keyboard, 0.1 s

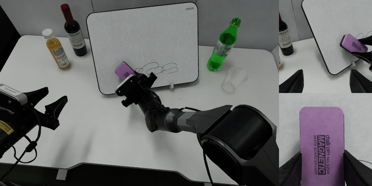R -28 577 405, -38 34 86, 72 -48 51, 47. L -230 455 263, 41 33 85, 90 -1 -44, 57. Camera 685, 0 86 52, 100 0 0

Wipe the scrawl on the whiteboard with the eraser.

R> d35 w6 x45
